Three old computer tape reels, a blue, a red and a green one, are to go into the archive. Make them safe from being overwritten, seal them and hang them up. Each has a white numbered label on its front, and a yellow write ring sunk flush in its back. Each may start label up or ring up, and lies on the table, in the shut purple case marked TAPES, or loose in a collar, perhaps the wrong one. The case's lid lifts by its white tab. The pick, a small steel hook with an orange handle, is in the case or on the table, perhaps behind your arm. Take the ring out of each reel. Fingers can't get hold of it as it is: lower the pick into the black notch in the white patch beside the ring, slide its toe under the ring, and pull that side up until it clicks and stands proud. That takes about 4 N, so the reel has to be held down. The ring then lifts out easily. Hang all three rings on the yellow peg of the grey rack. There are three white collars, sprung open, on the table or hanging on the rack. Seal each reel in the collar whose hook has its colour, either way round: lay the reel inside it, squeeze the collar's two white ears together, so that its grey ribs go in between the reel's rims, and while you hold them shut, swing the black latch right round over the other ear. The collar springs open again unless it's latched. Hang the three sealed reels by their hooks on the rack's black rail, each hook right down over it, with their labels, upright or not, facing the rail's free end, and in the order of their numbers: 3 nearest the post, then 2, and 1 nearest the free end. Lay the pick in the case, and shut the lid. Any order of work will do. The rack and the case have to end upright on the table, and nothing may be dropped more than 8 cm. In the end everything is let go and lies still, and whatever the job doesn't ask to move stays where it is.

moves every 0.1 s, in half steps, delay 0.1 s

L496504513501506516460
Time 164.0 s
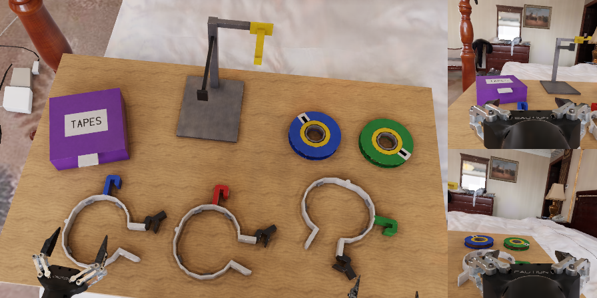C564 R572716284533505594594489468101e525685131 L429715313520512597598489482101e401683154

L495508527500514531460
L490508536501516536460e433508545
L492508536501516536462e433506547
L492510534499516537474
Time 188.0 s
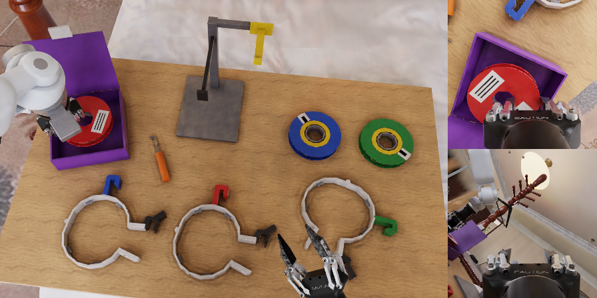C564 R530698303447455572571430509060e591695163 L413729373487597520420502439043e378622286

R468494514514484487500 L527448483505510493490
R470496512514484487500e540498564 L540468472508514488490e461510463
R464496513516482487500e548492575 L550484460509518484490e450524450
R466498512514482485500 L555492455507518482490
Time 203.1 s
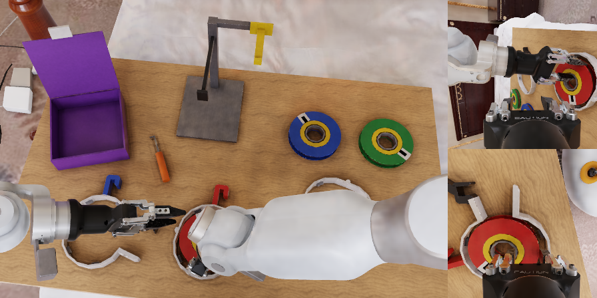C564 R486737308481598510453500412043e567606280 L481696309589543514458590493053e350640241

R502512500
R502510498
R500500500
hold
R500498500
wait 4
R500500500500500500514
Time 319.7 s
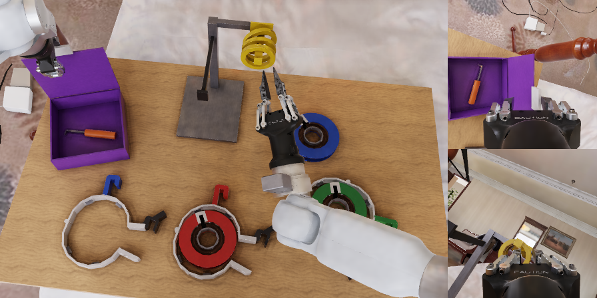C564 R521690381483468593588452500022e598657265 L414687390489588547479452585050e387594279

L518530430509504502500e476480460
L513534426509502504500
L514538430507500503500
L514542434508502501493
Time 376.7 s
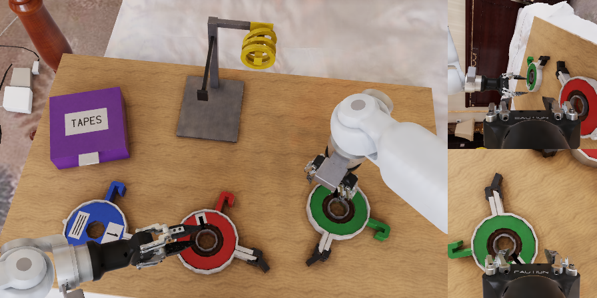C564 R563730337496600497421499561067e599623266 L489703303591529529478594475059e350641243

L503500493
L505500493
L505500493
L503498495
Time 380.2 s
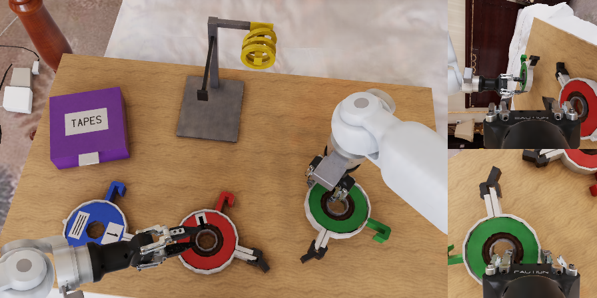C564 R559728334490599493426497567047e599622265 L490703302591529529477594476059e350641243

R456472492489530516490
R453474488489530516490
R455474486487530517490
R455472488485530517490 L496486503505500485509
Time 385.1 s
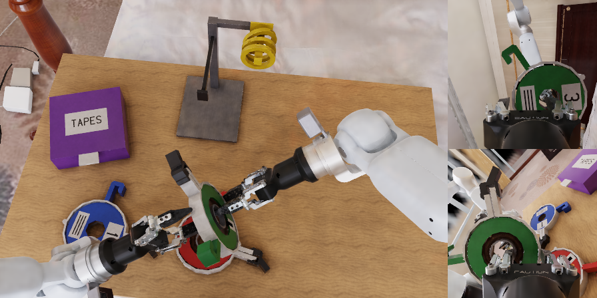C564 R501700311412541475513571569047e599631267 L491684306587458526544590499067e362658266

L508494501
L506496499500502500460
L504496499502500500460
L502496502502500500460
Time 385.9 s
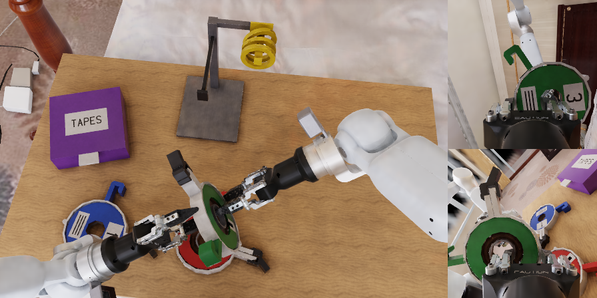C564 R501700311412541475513571569049e599631267 L492683306587457525544590500047e362659266

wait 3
R500500498500500500514
R500500498500500500512
R498500498500500500510
hold
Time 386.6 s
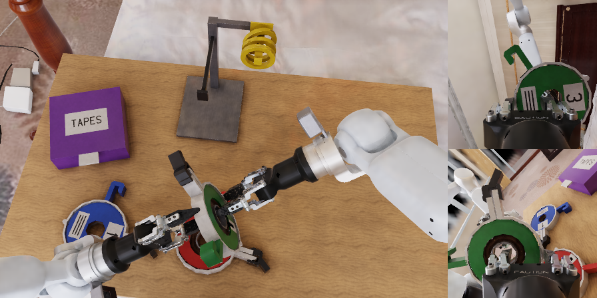C564 R501699311412540475513571569058e599631267 L493683306587458525544590499047e362659266

R502506500 L498496500
R502504500
R502504500
R524494508
R543482514
R563476521506502497500 L491504506498498498490
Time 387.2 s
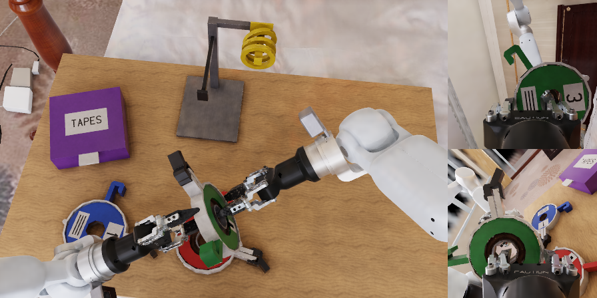C564 R503698311412540474512571569059e599630266 L492683306587457525544590499047e362659266

R570478518509502494500 L483510509493494497490
R572478517511504494500e520464474 L479516510491494498490
R571488509518506489500e529458458 L490514524487488494490
R573496499525506483500 L500512543480482491490
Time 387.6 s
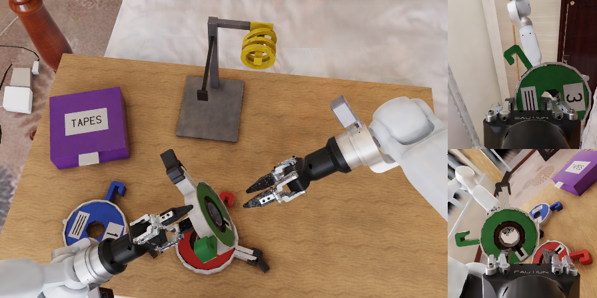C564 R517695314414546479517565574059e603625261 L489684309584457532547588497047e362660266

R552496493520502488500 L506506531484486493490
R549496491521502490500 L506502531484486493490e508524499
R564500492526504485500 L506504544480482491490e510530498
R554496494518504489500 L508502531484486491490
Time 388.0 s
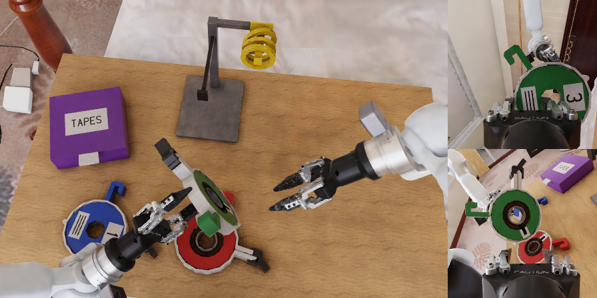C564 R529696313419558490525550583059e610619250 L490686318577458548552585492047e364664267

R547494491519502490500 L508502531484486491490
R561500491526504485500 L506508544480482491490
R552498495520504488500 L508502531486488492490
R515496493508500497500 L508506533484486491490
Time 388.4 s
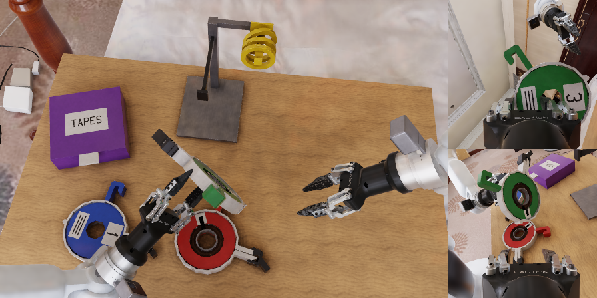C564 R541696312425566502532533589059e616617238 L490687327568460562558581488047e367669268

L505516550478478490490
L510516553475478488490
L510516553475478486490e531550504
L508520555477478486490e535556502
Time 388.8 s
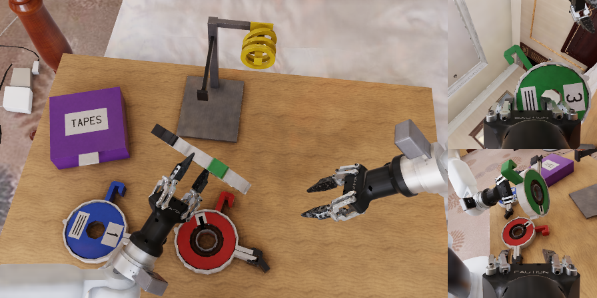C564 R542696311425566503532531590059e617617235 L491690338554468578566574485047e372675271

L508526555475476488490
L505530558475476488490
L509530557477476486490
L506530554480478489490
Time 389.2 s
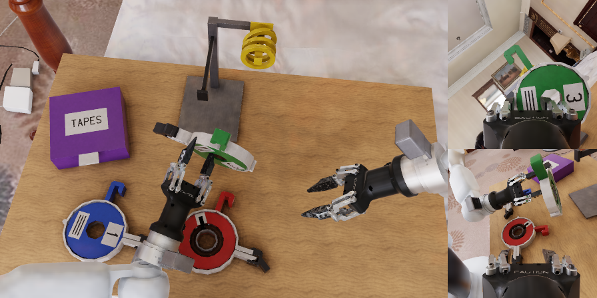C564 R542696311425566503532531590059e617617235 L492696351536480591575565485047e380685273

L506524544482482491490e542548494
L503520538486484492490e535544490
L502512522491492496490
L501508518493494497490
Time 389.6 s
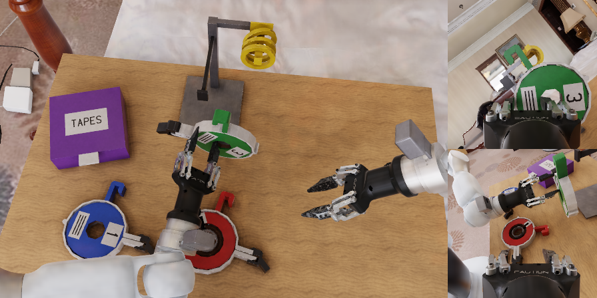C564 R542696311425566503532531590059e617617235 L493701360523490597580559487047e389693273

L501510518493492495490
L503508518493492495490
L503510516493494497490
L501506514495496497490
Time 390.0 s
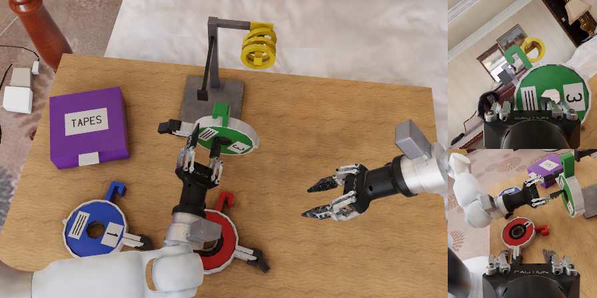C564 R542696311425566503532531590059e617617235 L493703364518495598582556488047e392696274

L502508512495496497490e515518491
L502508512495494497490e517520491
Re496490503 L502508512495494497490
Re496490503 L499504508
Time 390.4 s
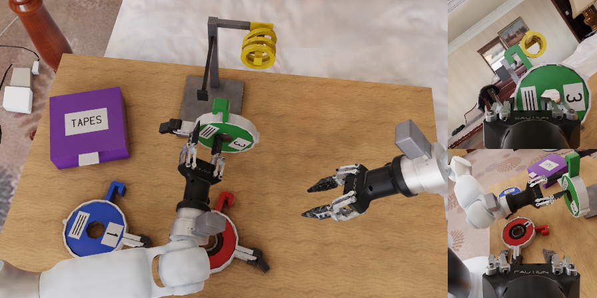C564 R542696311425566504532531589059e617617235 L493705366515498599583554489047e395698273

L501500504
hold
hold
hold
L501498530
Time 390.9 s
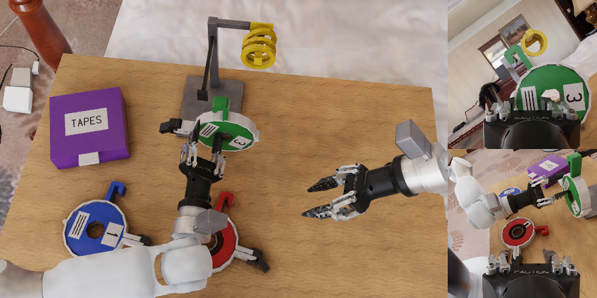C564 R542696311425566504532531590059e617616236 L493705367513499599584554489047e396699273

L502496555
L497490551
L498492543502500498490
L501496538
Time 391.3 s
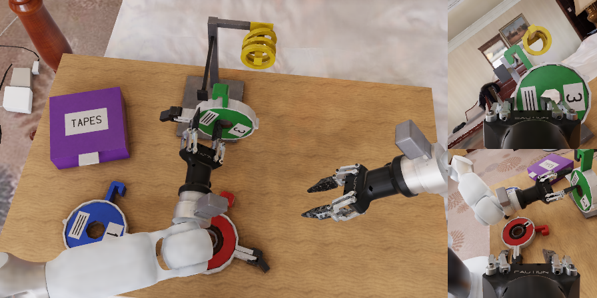C564 R542696311425566503532531589059e617616236 L493705375514499599584553489047e398697276

L497492537
L500492531
L498494525
L497494519
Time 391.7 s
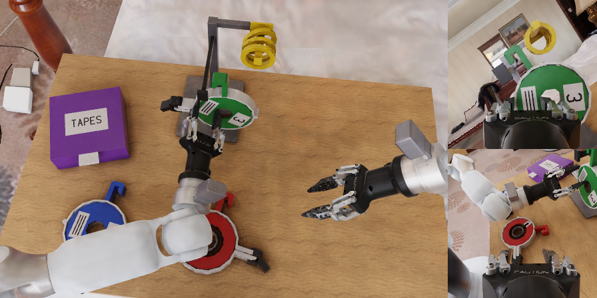C564 R542696311425566503532531589059e617616236 L492705382514499599584553489047e399696278

L497494517
L497494517
L497494517
L497494517
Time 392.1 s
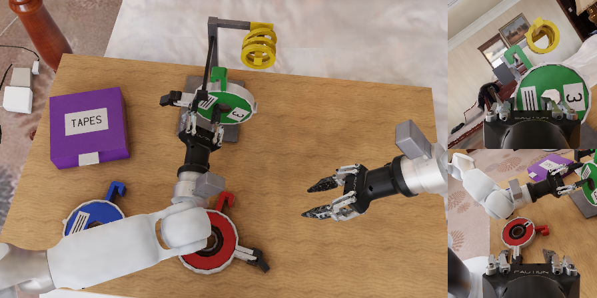C564 R542696311425566503532531590059e617616236 L492704385514499599584553489047e399695279

L498494511
L501494504
L502496502
L502496502
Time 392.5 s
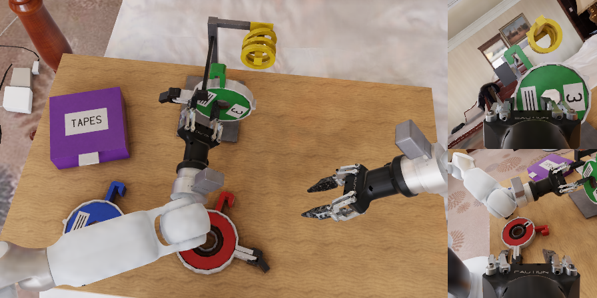C564 R542696311425566503532531590059e617616236 L491704386514498599584553489047e399695279

L502496502
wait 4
L497498505502500498490
L492496510
L492498510
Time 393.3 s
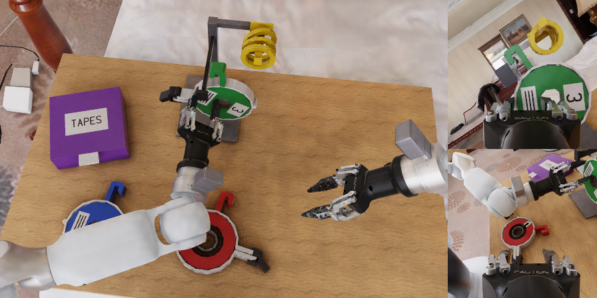C564 R542696311425566503532531590059e617616236 L492703387514498599585552489047e399695280

L492498512
L494500513
L494500511
L492500510
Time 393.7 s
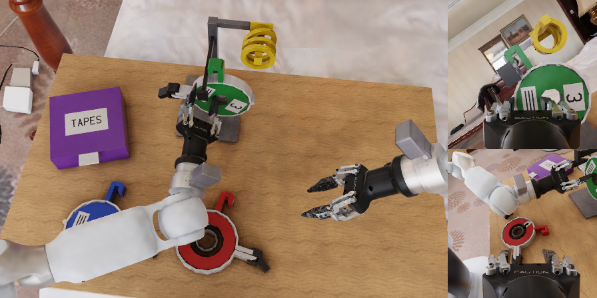C564 R542696311425566503532531590059e617616236 L490703389514497599585552489047e399694280

L492500512
L492500512
L492500512
L492502514
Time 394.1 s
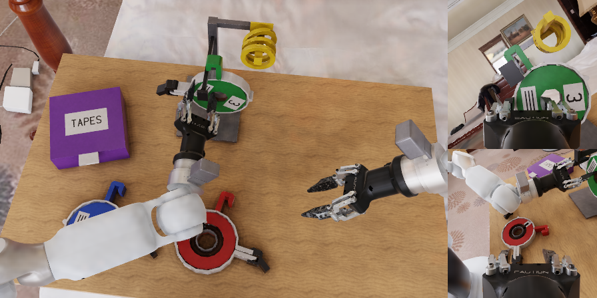C564 R542696311425566503532531590059e617616236 L490703391514497599585552489047e399694280

L494500511
L494500511
L494500511
L494500511
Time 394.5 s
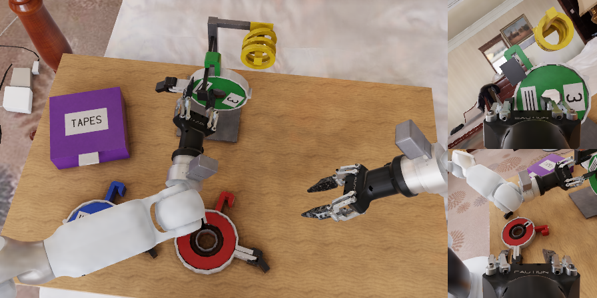C564 R542696311425566503532531590059e617616236 L489703393514497599585552489047e399693281

L494500511
L492500514
L494500511
L491504506
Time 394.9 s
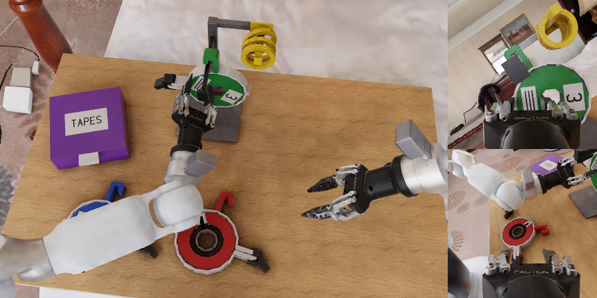C564 R542696311425566503532531590059e617616236 L488703396514497599585552489047e399692281

L490510502
L492514499
L496520499
L498516498
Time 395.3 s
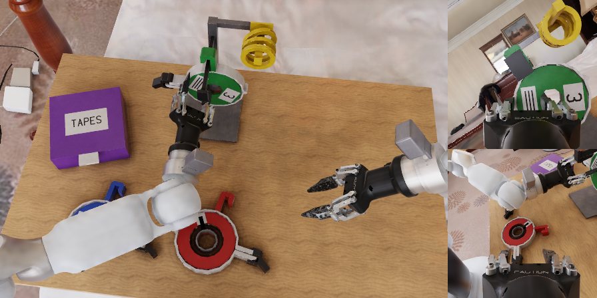C564 R542696311425566503532531590059e617616236 L486704396514497599585552490047e398692281

L500518498
L501520496
L501520496
L501518496
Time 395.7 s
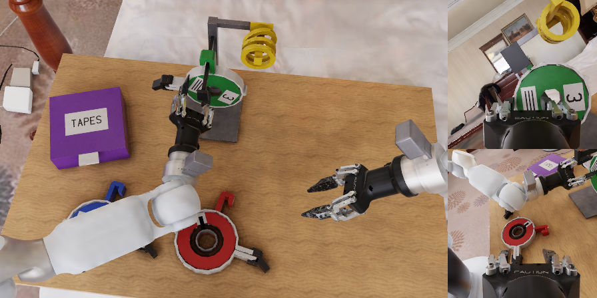C564 R542696311425566503532531590059e617616236 L486706396514497599585552490047e399693281

L502518498
L502518498
L499512496
L499506496
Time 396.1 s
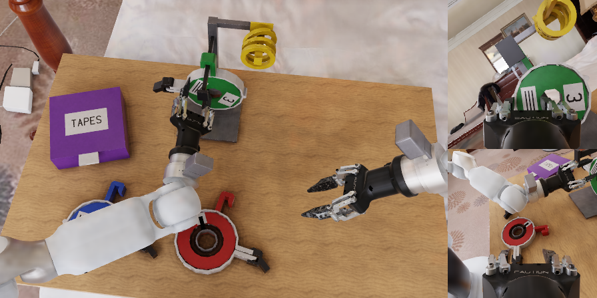C564 R542696311425566503532531590059e617616236 L486708397514497599585552490047e399694281

L499506496
L499506496
L499506496
L500506498
L500506498
L500506498
L500506498
L500504498
L500504500
L500504500
L500504500
L500504500
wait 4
R498498500508498513500 L500504500500498500514
R494494499516498523500 L500504500500498500513
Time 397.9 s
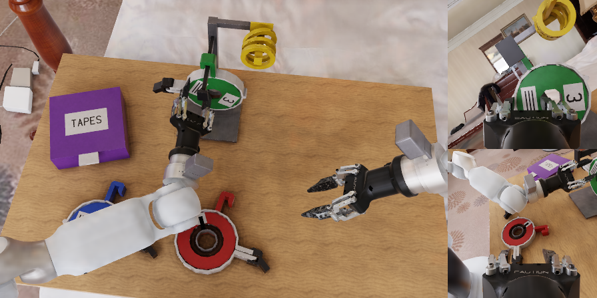C564 R542696311424565504531530590059e617616235 L486708396514497599585552490047e399694280

R497500496517500527500 L498502476500500502511
R493498495519498527500 L494488454
R495500495516498523500 L496490434
R495500497512498520500 L497492427
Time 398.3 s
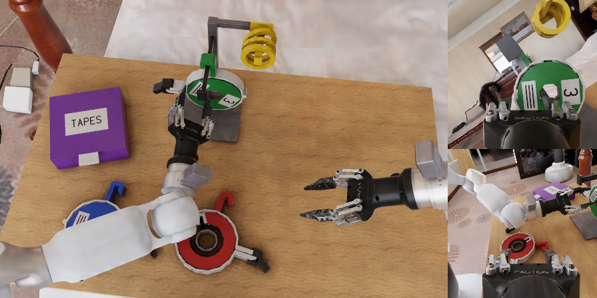C564 R541696311413549511524522594059e620622231 L485710390513498599584553490059e397695278

R496500499511498516500 L496490425
R500502500508500511500 L499490451e485514472
R500500498508500511500 L503492451498502498500e485512472
R500496500511498516500 L497492440491500498500
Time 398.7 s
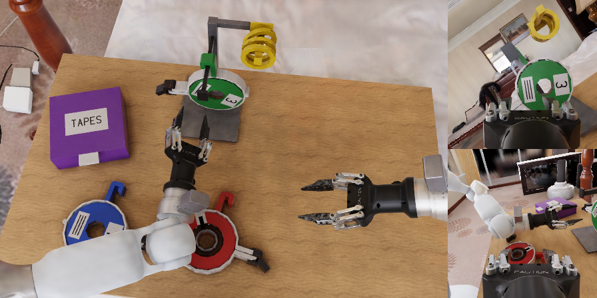C564 R539697311408538513520517596059e621626229 L484711377514498599584553489059e392696272

R500498498511498518500 L499492427489502498500
R502504500506500511500e504524497 L503488453
R500502498509498515500e504530497 L508496456486504501500
R498496498516498521500 L512506443470506503500
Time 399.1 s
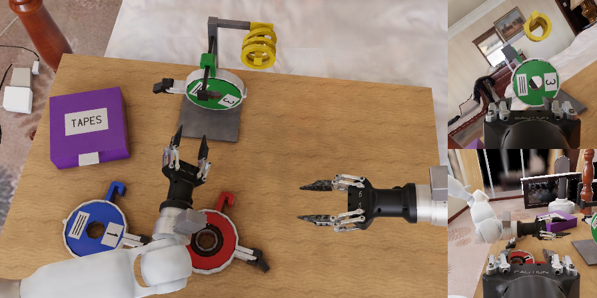C564 R538697311404526514517511598059e622631229 L484712366515507599583553484059e388697268

R500504498511500514500 L515490459482506499500
R498502498511498516500 L515488461482506499509
R496494499517496525500 L513508447468506504509
R497504496517496525500 L521496435466508502506e492474522
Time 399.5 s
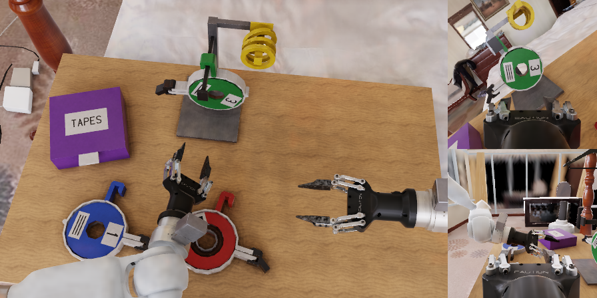C564 R537697311402510514514503599059e621636231 L486717356518529594581550469063e385695268

R498504498519498525500 L519496436468508502500e491436561
R498504500511500514500e498544502 L519494440470510503500
R500510498e502532489 L519496440469510506500
R504500501 L519498440469510506500e508422566
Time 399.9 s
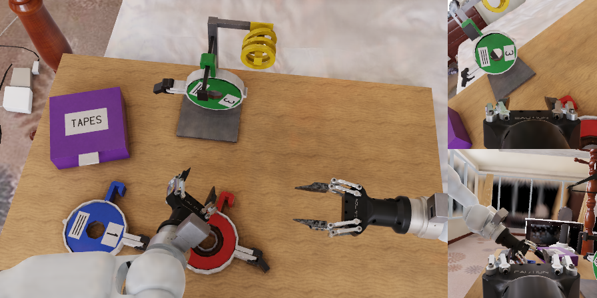C564 R536698311401496513513495599059e620643234 L490721342522555581577541451067e384685276

L520496443470510505500
L518500442468508504500
L520500443468508504500e515434546
Re502520489 L520500445468510504500e517428546
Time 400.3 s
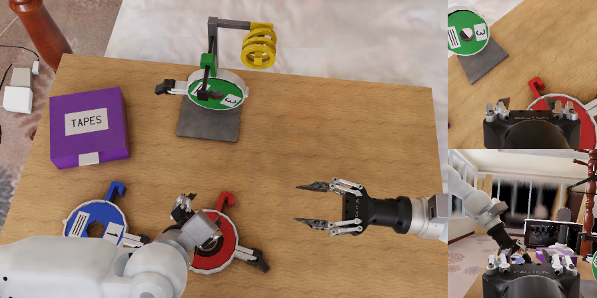C564 R536698311401495513513495599059e621645233 L493726328524576561572528436067e386673286

Re502522489 L519504446469510506500
L510498476484504503500
L512498479486504503500e512454522
L512504465478504504500e515446526
